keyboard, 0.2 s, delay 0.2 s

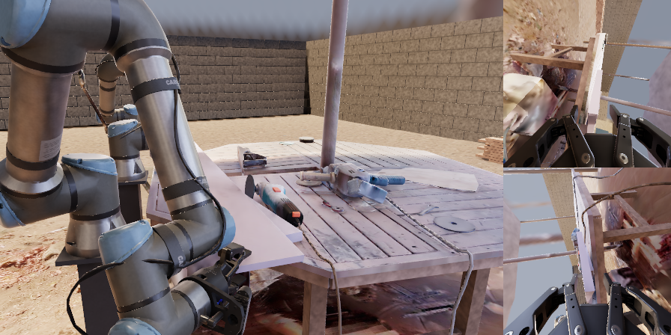R -17 390 664, 46 14 88, -18 98 -6, 56. L -438 385 1953, 95 19 -26, 22 -97 11, 67. Camera 421, 0 26 97, 100 0 0

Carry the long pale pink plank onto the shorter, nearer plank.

R> a5 r1 s11 L> a10 w3
